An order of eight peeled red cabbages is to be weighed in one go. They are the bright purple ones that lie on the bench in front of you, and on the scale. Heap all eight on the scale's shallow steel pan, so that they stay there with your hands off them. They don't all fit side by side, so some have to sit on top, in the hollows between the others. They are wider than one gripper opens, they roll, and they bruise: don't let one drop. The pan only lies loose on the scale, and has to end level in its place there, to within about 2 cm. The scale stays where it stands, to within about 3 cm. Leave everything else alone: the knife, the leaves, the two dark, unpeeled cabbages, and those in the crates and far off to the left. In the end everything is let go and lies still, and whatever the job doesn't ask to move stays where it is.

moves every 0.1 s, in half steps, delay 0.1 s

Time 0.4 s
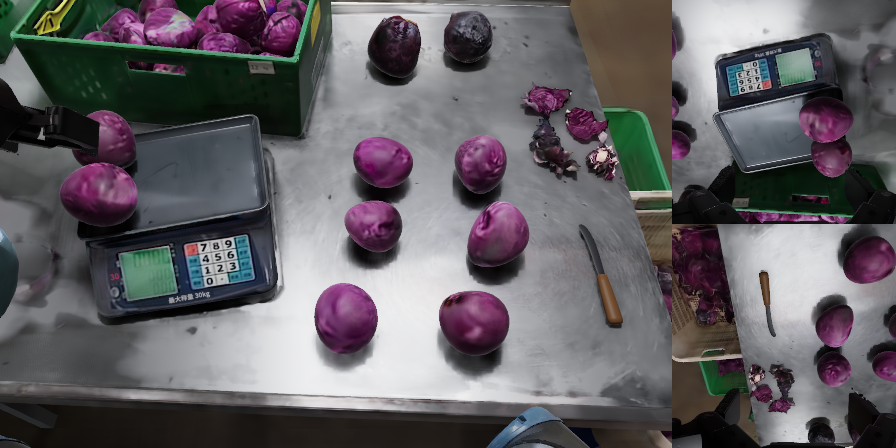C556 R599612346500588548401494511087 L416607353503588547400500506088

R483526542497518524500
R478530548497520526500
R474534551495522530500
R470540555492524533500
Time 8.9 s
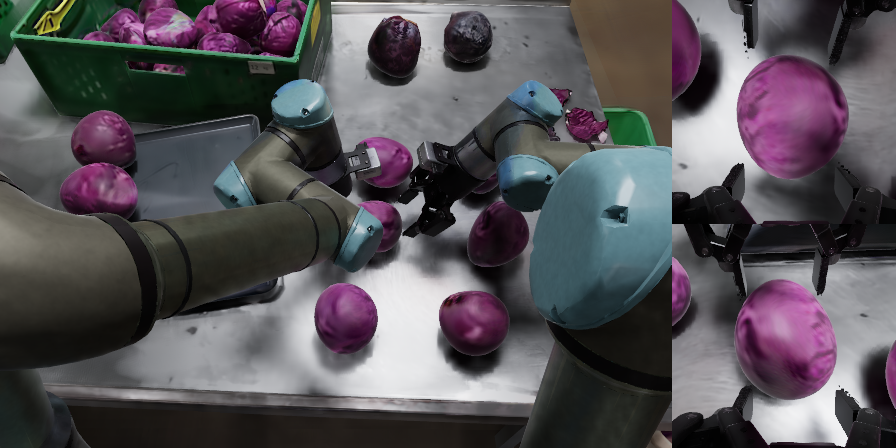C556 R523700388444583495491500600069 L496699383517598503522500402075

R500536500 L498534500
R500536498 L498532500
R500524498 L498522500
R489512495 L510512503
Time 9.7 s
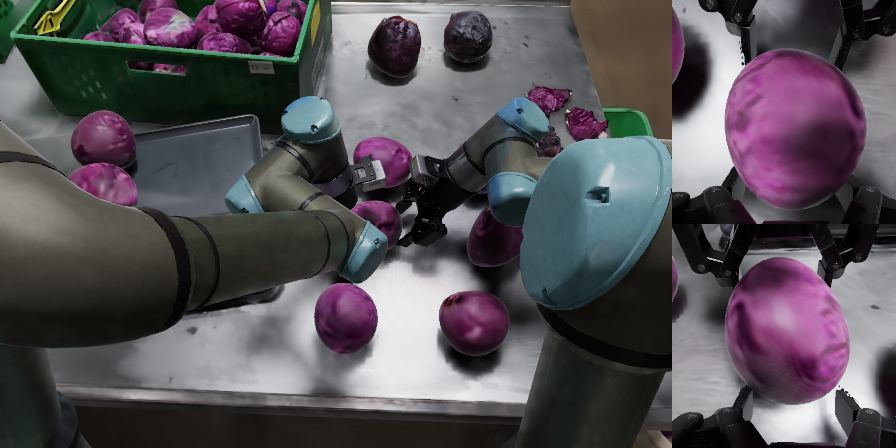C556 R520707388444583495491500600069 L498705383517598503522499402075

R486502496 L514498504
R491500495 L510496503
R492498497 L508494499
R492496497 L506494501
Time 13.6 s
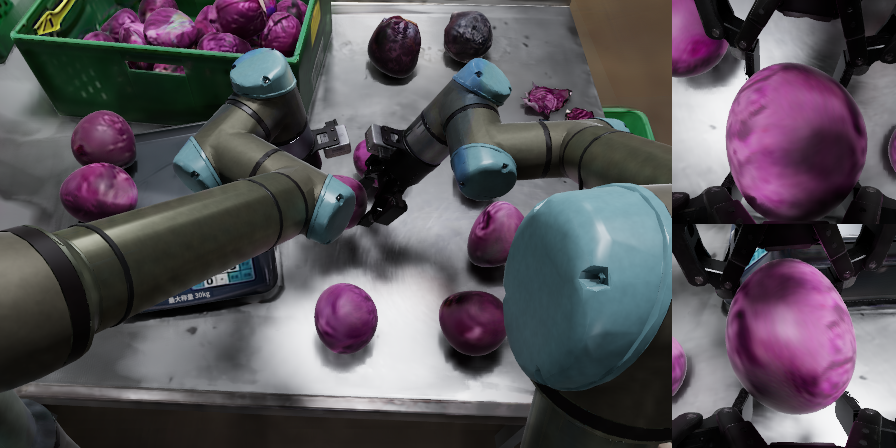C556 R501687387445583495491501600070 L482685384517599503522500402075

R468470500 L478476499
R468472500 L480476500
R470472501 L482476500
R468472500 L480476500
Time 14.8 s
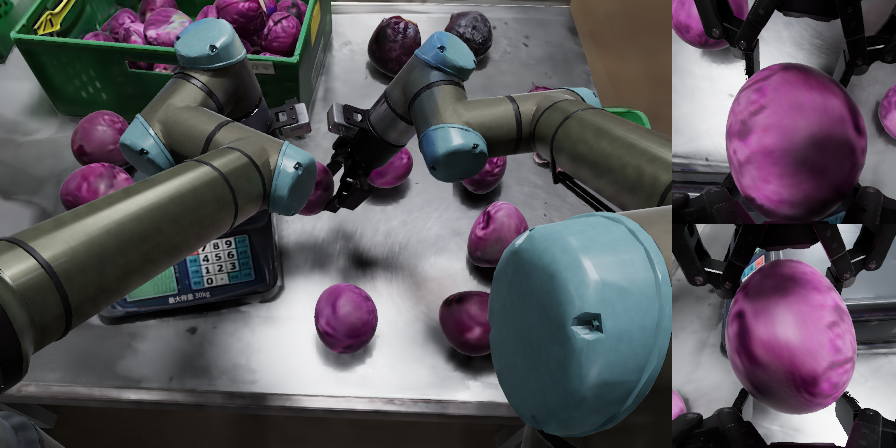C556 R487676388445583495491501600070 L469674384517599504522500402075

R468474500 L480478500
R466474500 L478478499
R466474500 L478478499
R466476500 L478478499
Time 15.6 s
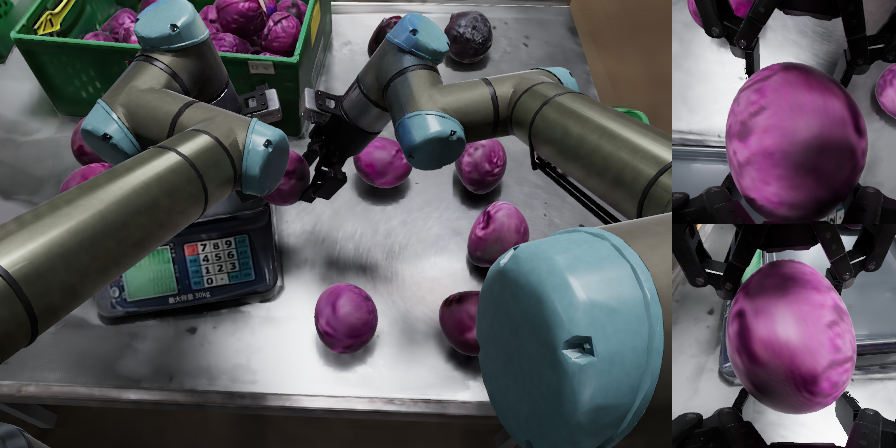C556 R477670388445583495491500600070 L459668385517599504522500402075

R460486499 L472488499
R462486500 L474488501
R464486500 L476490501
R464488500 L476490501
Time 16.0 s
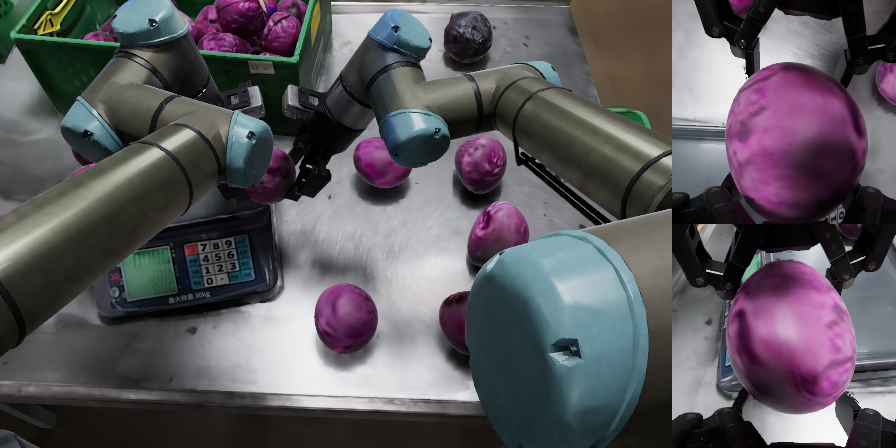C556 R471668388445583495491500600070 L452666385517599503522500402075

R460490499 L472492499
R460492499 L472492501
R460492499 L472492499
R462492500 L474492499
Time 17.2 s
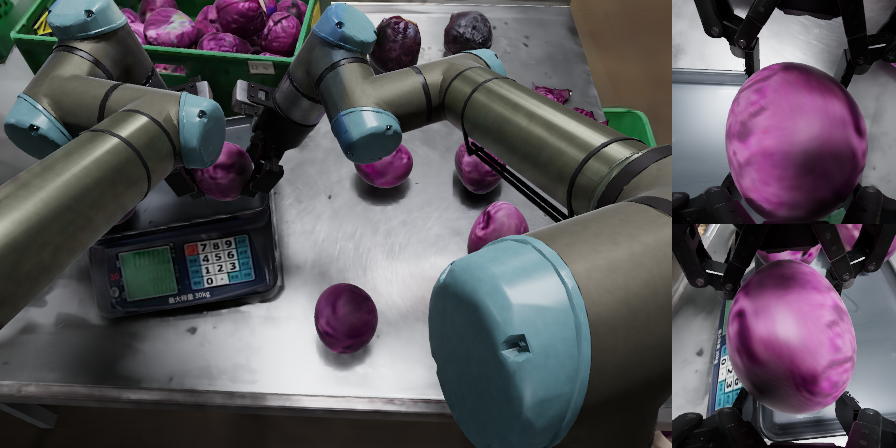C556 R454666388445583495491500600070 L435664385517599503522500402075

R460492499 L472494499
R460492499 L472492501
R462492500 L474492499
R464492500 L476492501
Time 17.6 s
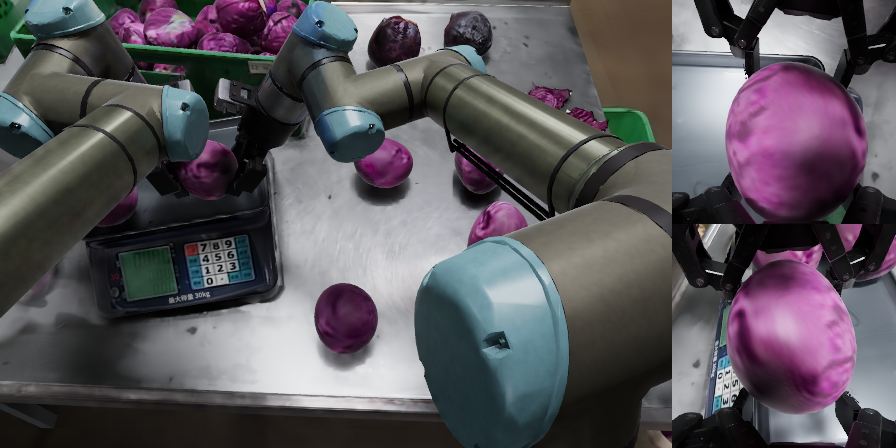C556 R448665388445583495491500600070 L429664385517599503522500402075

R464492500 L476494499
R462492500 L474494501
R460492499 L472496501
R460492499 L472496501
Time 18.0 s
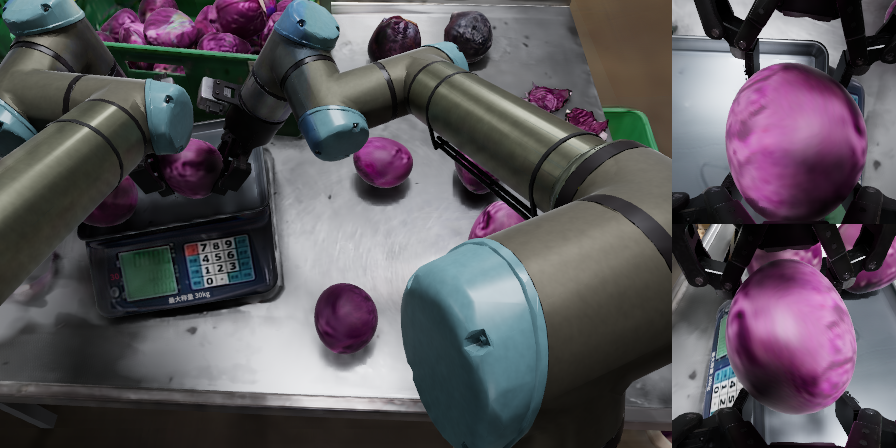C556 R442665389445583495491500600070 L424663385517599504522500402075

R462492500 L472496499
R464492498 L476496499
R464498498 L476500499
R464502498 L476506499
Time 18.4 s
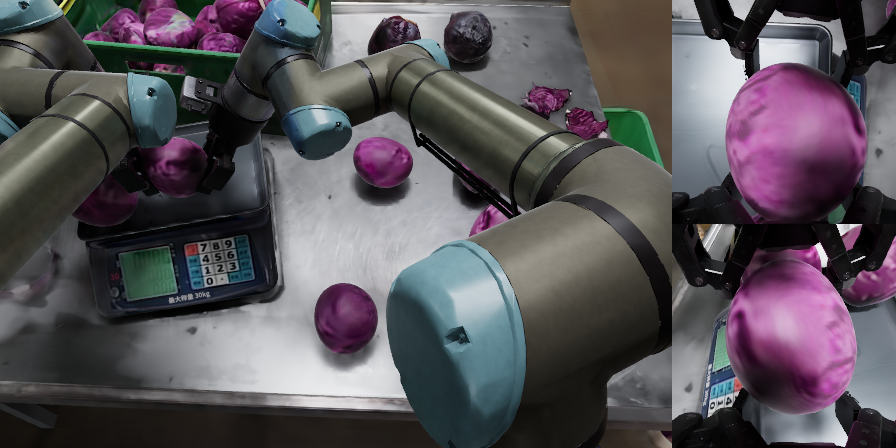C556 R436664389445583495491500600070 L418662386517599504522500402075

R472514499 L482516500
R480520500 L492524501
R486526498 L498530500
R488528497 L500532498
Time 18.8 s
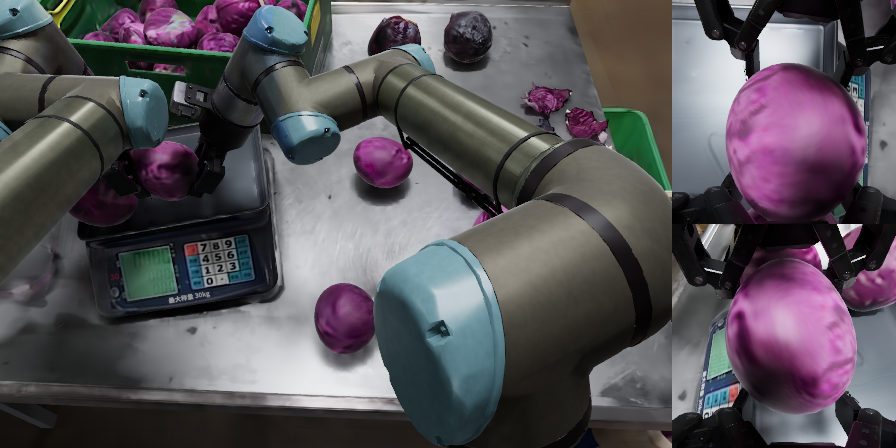C556 R433668389445583495491500600070 L415666386517599504522500402075

R490528497 L502532498
R492520497 L504524498
R494516497 L504520498
R494516497 L504520498
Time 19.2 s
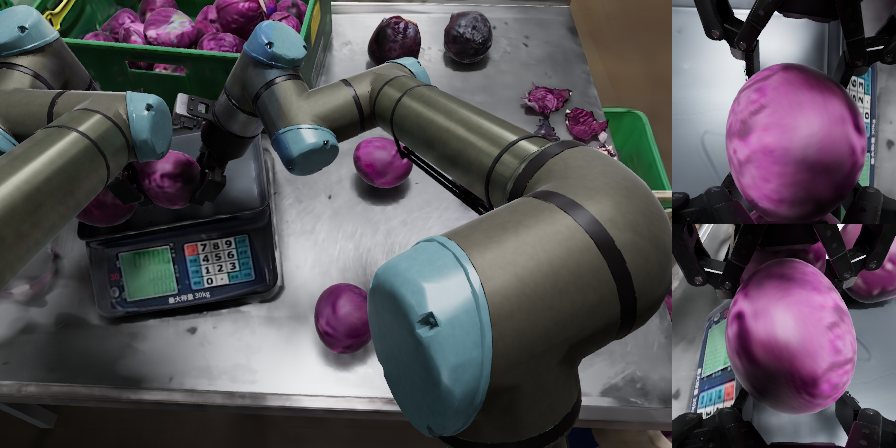C556 R433673389445583495491500600070 L414671386517599504522500402075

R494518497 L504522498
R494514497 L504518498
R494510497 L504514498
R496508498 L504512498
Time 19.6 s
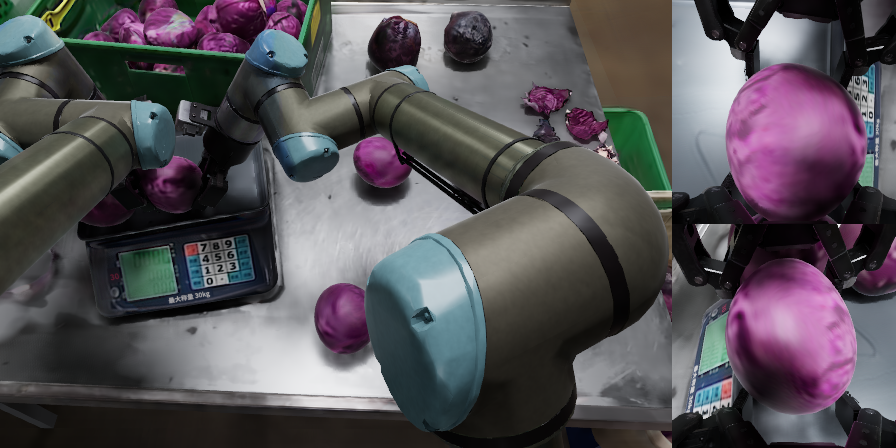C556 R433676389445583495491500600070 L414674386517599504522500402075

R500504500 L498510498
R506506501 L494508495
R510504503 L493504495
R512502503 L490500497
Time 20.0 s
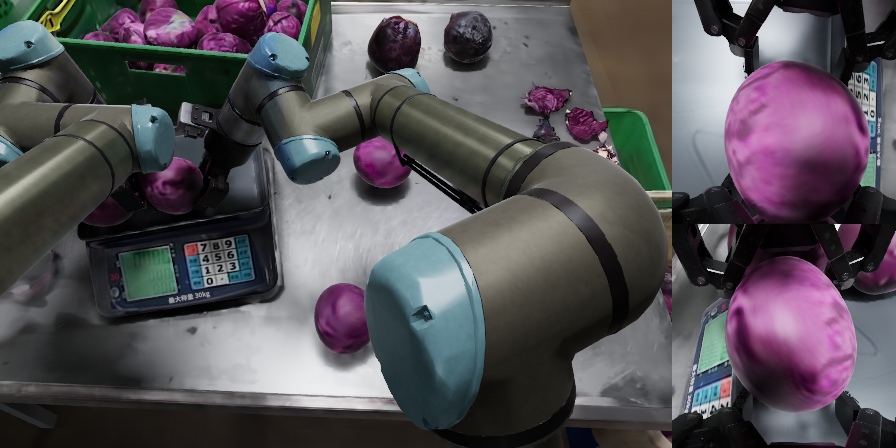C556 R434677389444583495491500600069 L414675385517598504522500402075

R510488503 L488488497
R512476501 L486476496
R512464501 L486468498
R514462504 L486466498
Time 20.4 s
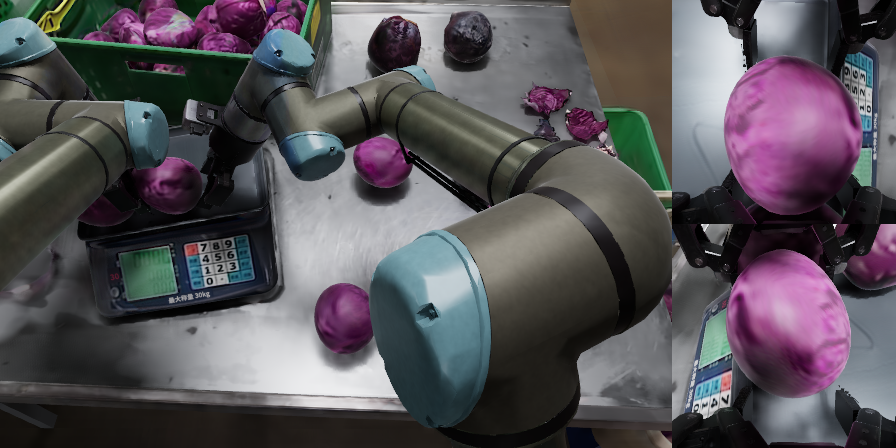C556 R436674390445583495491500600069 L412672385517598503522499402075

R510472503 L490476499
R504472502 L496474500
R500468500 L498470500
R500460500 L498462500
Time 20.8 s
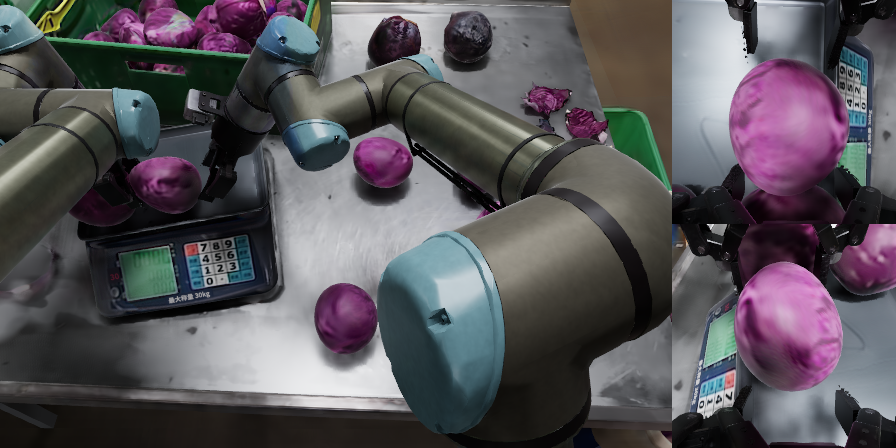C556 R437670390445583495491500600069 L411668385517598503522499402075

R500460498 L498464500
R500462500 L498464502
R500460500 L498464502
R498460500 L498464500
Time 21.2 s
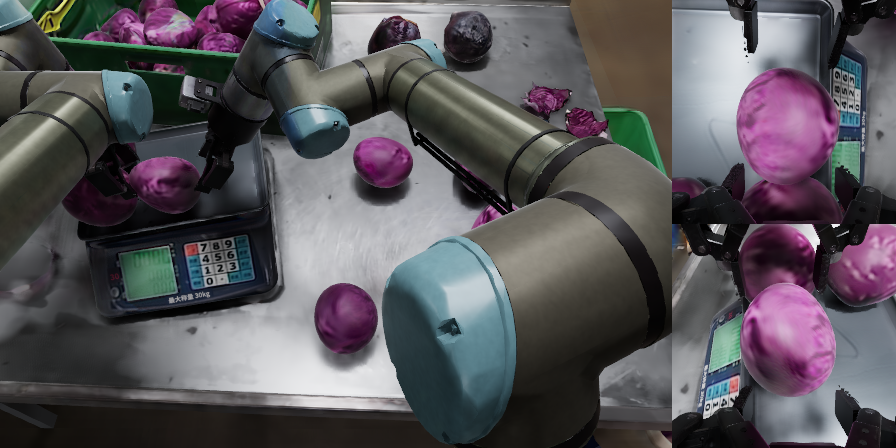C556 R437664390445583495491500600069 L410662385517598503522499402075

R500462500 L498466500
R500464500 L498464500
R500464498 L498464500
R500470500 L498472500
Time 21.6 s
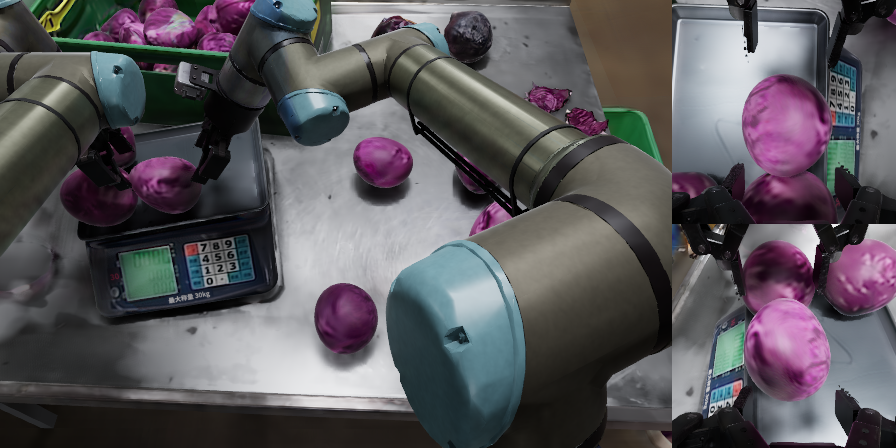C556 R437658390445583495491500600069 L410656384517598503522499402075

R500470500 L498474500502500500506
R500468500 L500470500502500500506
R500462498 L500466500502500500506
R500474500 L500478500
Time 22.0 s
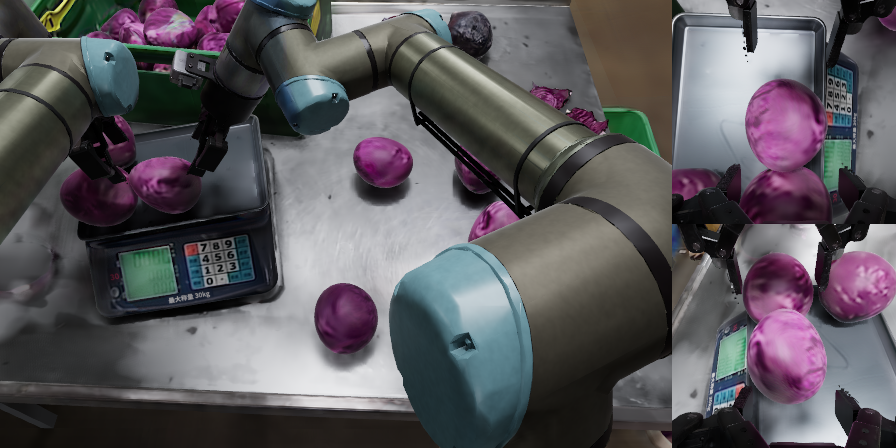C556 R437653390445583495491500600069 L410651384517598504522500402081

R500486500 L498490500
R500494500 L498496500
L498496500
hold
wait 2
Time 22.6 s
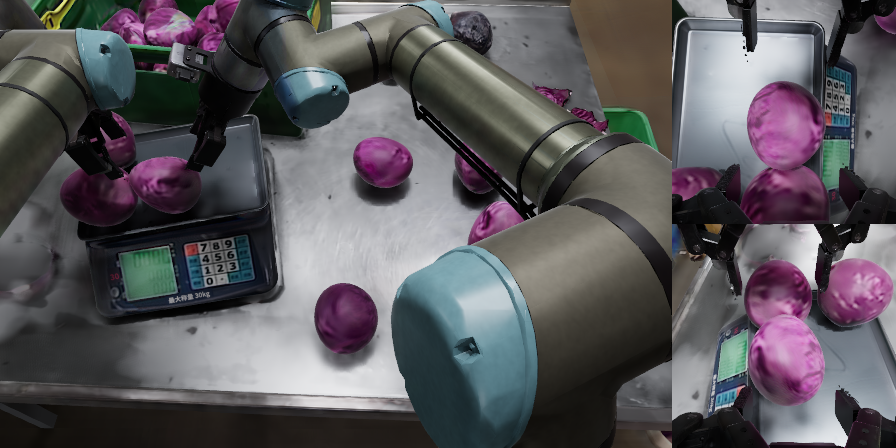C556 R437652390445583495491500600069 L410650384517598504522500402081

hold
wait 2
R518502504
R568506518500500498500
R643512530500502496500
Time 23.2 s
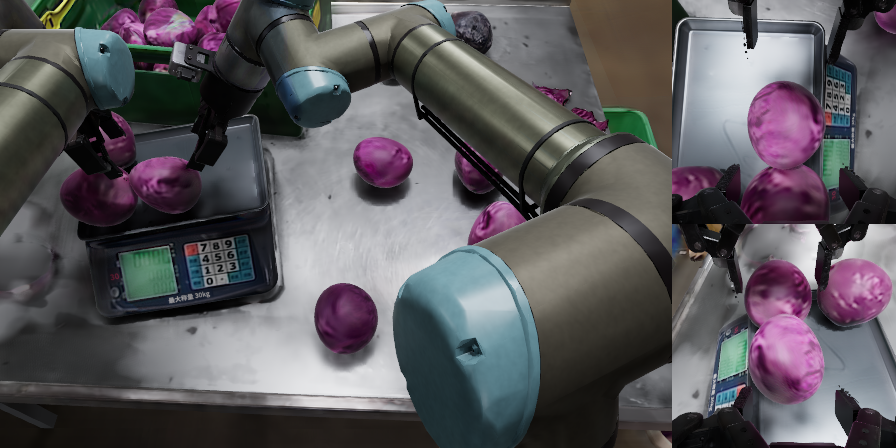C556 R441652391445583495491500600069 L410650384517598504522500402081

R715518535501506494500
R772526519501508492500
R807536493501508492500
R703526485500504496500
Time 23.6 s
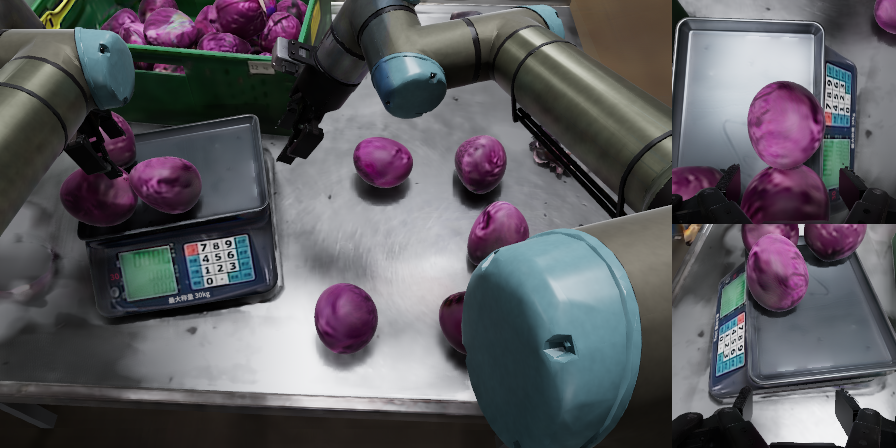C556 R486656395448585498495500600069 L410650384517598504522500402081

R704530457498506498500
R722540423498506500500
R697536430498506500500
R669540409498506502500
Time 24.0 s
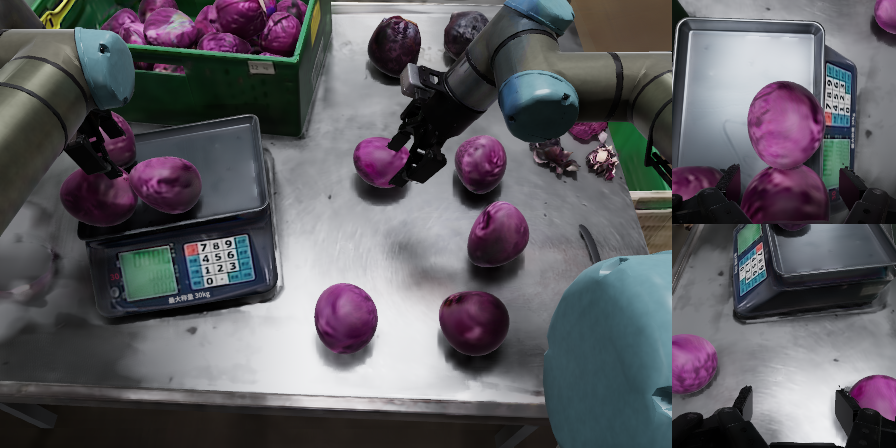C556 R526662383448586499499500600069 L410650384517598504522500402081

R665550380498506504500
R699572327499510506500
R644568331501508508500
R598566346501508508500
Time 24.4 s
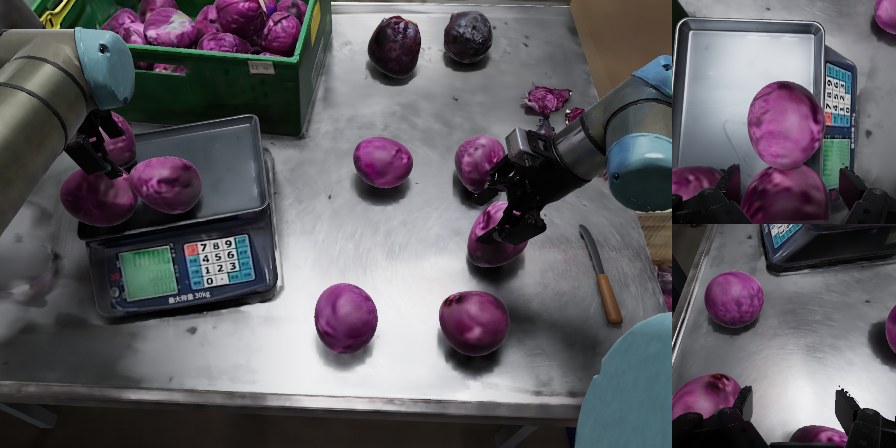C556 R554673358446584501504501600069 L410650384517598504522500402081

R561558370501506508500
R533546403503504506500
R515528441502502504500
R507512475
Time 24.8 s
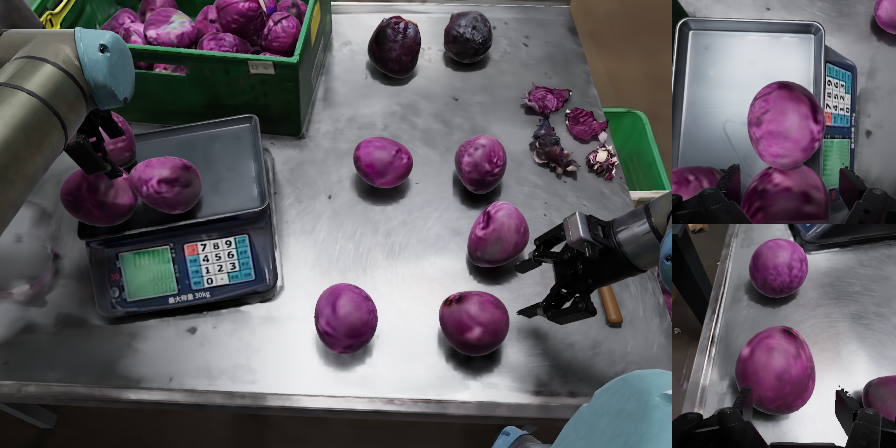C556 R562681339442581504506500600069 L410650384517598504522500402081

R503504492
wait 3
L510502503
L537510508
L579520513498502502500
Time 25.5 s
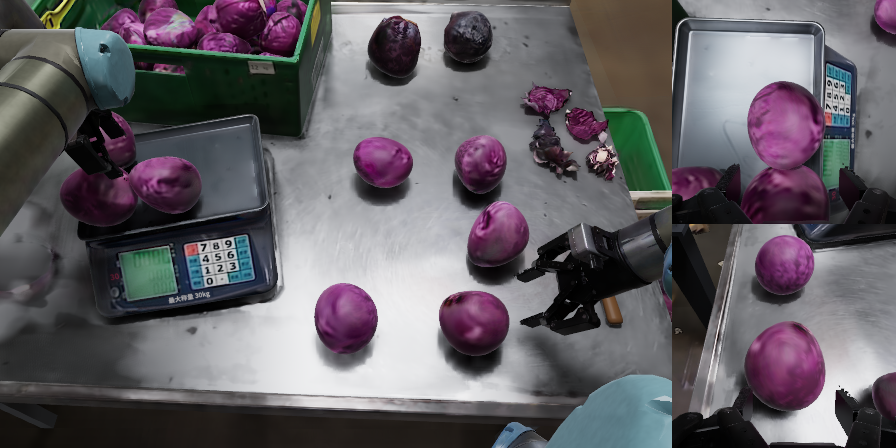C556 R563682338442581504506500600069 L412650385517598504522501402081

L623532514
L660542512498506504500
L691548502
L715554486500506502500
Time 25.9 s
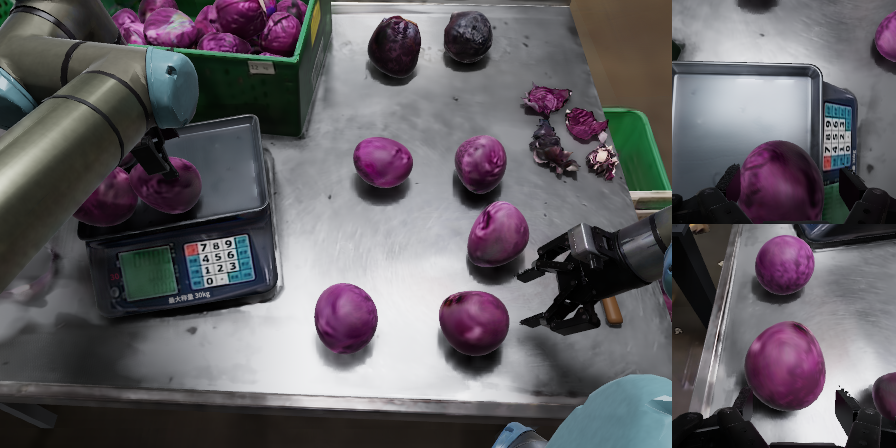C556 R563682338442581504506500600069 L438656387516599503519500402081

L732556464500506502500
L738560443500508502500
L739560417500506500500
L729560395500506500500
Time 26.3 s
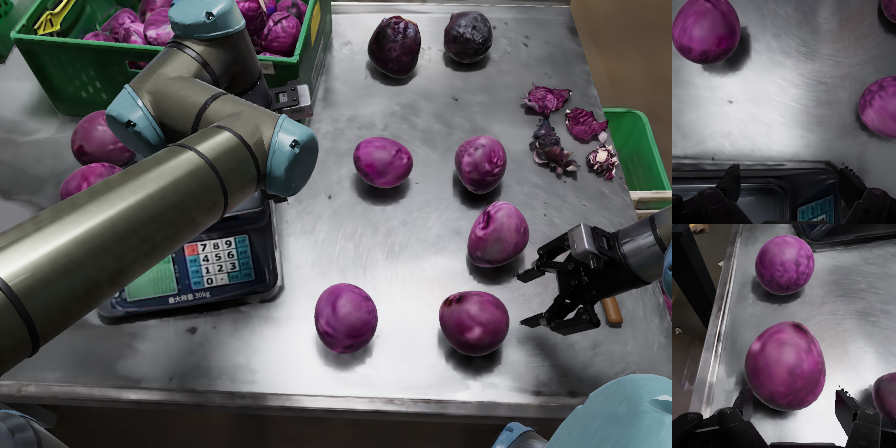C556 R563682338442581504506500600069 L481666378515599503515501401081

L713556377500506500500
L690552369500506500500
L664548366498506498500
L636542371
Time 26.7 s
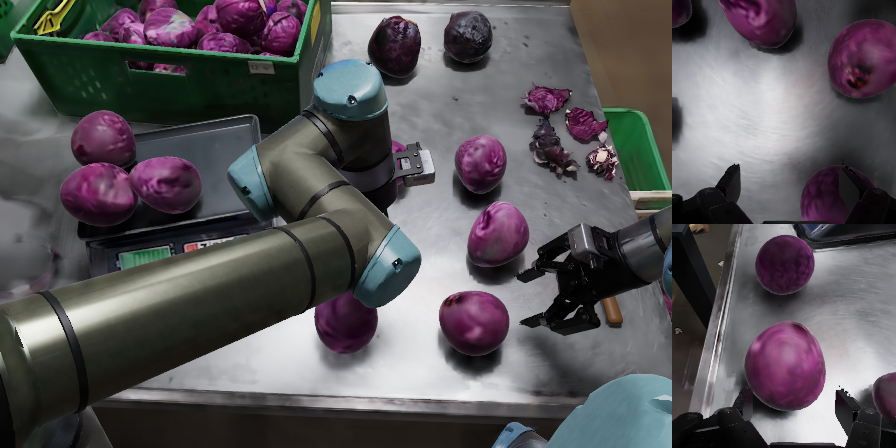C556 R563682338442581504506500600069 L518675355516599502511501401081

L606536385498504498500
L575526410
L545518445
L519510476
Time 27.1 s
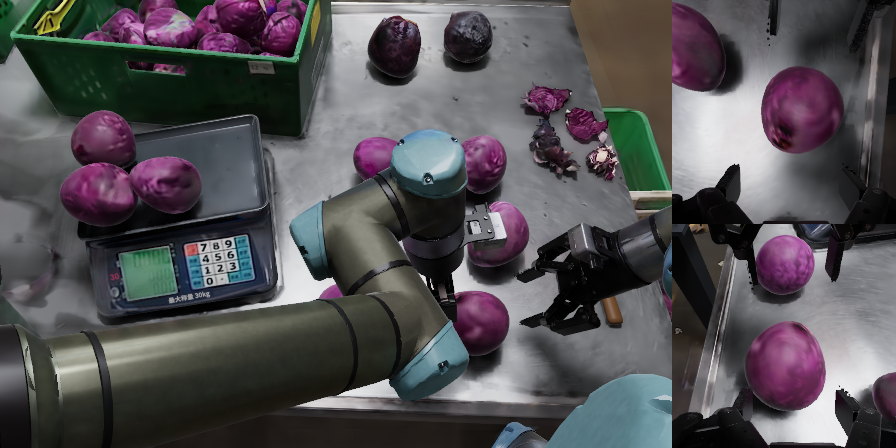C556 R563682338442581504506500600069 L533680338518598502510500400081

L505506494
L498504498
L498504498
L498504498
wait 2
R500512500 L500514500
R500522500 L500526500
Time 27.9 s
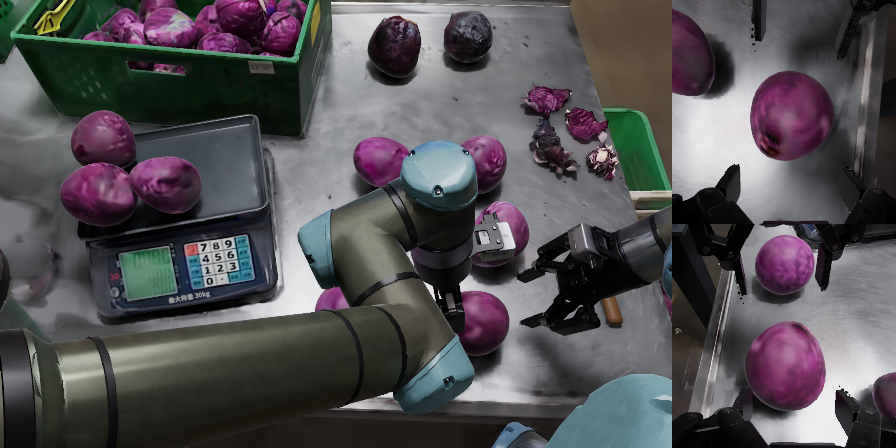C556 R563682338442581504506500600069 L534681337517598501510500400081

R498532500 L500534500
R498530500 L500534500
R498532500500502502500 L500534500
R500530500 L498534500
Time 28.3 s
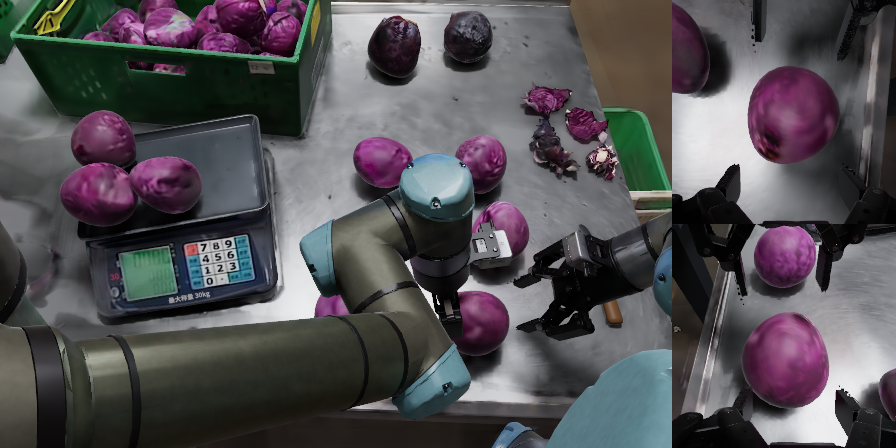C556 R563688338442581504507500600069 L534687337517598501510500400081

R500530500 L498534498
R500526500 L498530498
R500528500 L500532500
R500530500 L500532500
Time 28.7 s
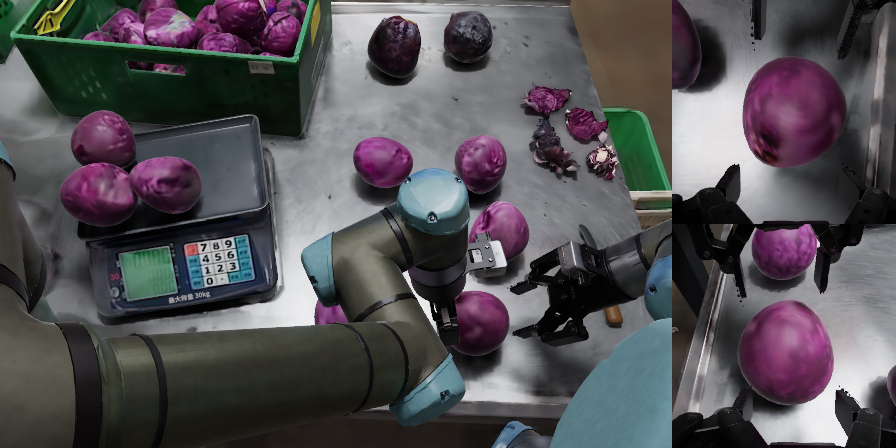C556 R563693338441581504507500600069 L534692337517598501510500400081

R500534500 L500534500
R500532500 L498534500
R500532502 L500534500
R500532502 L500534500
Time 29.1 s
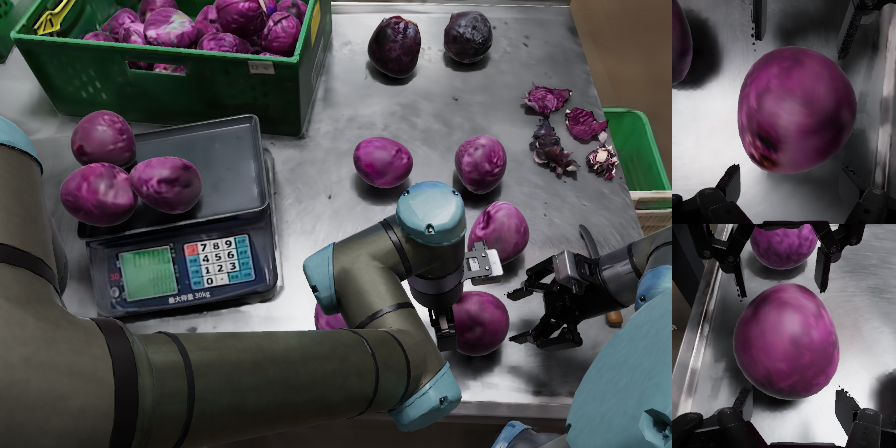C556 R563699338441581504507500600069 L534698337517598501510500400081

R500534500 L500534500
R498530500 L498532500
R498522500 L498524500
R500514500 L500516500
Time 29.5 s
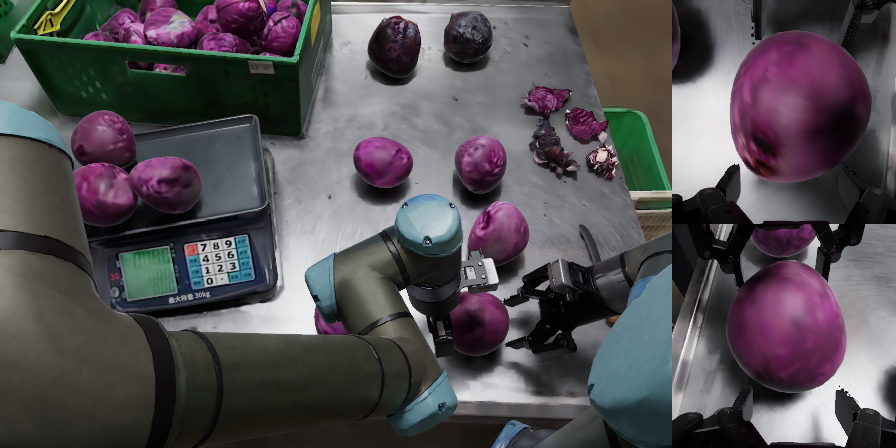C556 R563705338441581504507500600069 L534704337517598501510500400081

R490508501 L510510501
R480508500 L518510500
R480504500 L520506500
R484502500 L516502500
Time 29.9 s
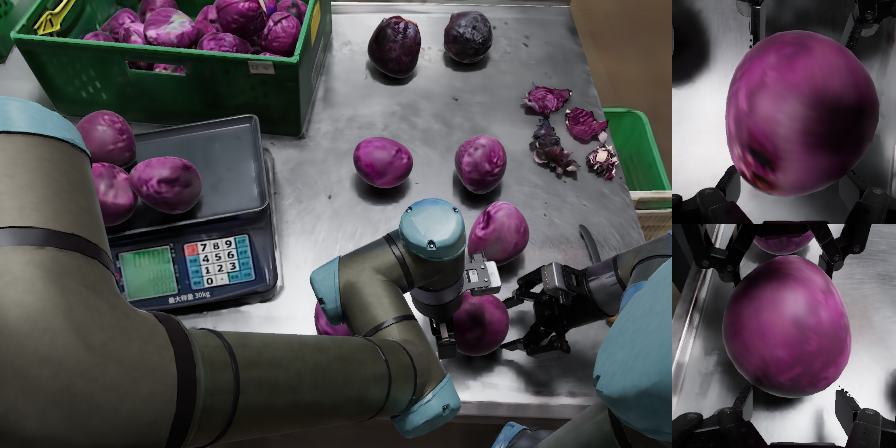C556 R560706338441581504507500600069 L536705337517599501510500400081

R486500500 L516498502
R486500500 L514498500
R492500499 L510498501
R492498497 L508494501
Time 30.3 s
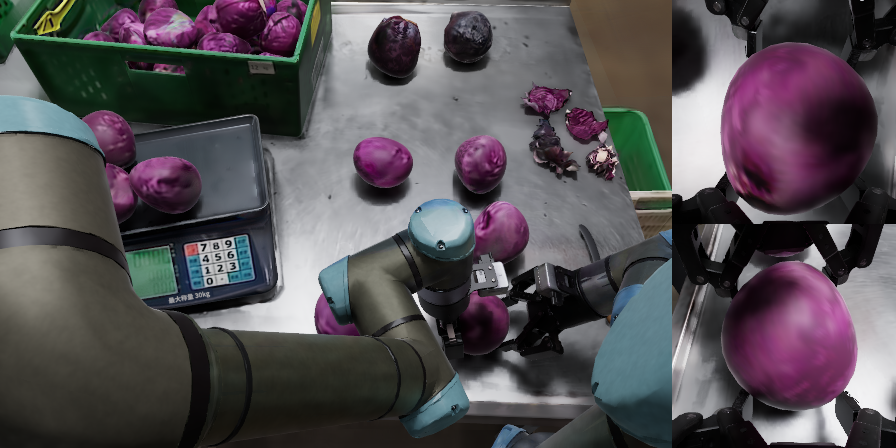C556 R559706338442581504507500600070 L538705337517599501510500400081

R492496497 L508492501
R492484497 L506482501
R492474499 L506470503
R492466501 L506460505
